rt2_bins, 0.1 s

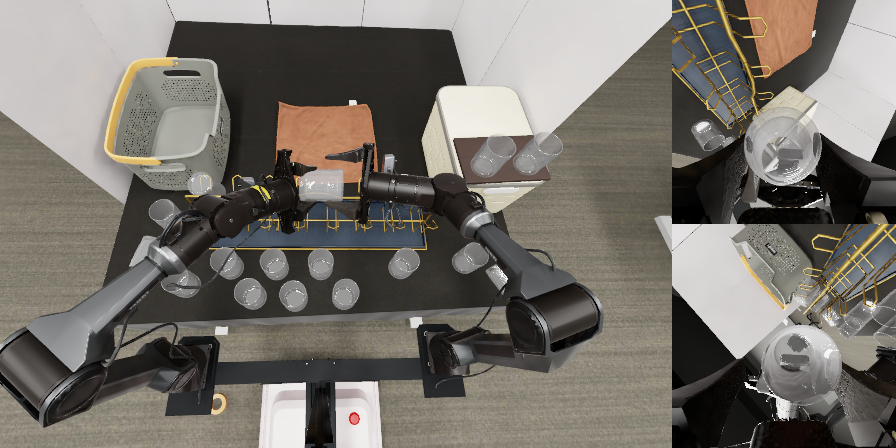R 327 -33 320, 29 93 -22, -67 3 -74, 91. L 327 15 305, 56 -62 -55, 69 -3 73, 65. Camera 0 0 850, 40 -6 -92, -5 -100 4

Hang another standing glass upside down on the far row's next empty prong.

0 128 128 128 128 128 128 22 128 128 128 128 128 128 111
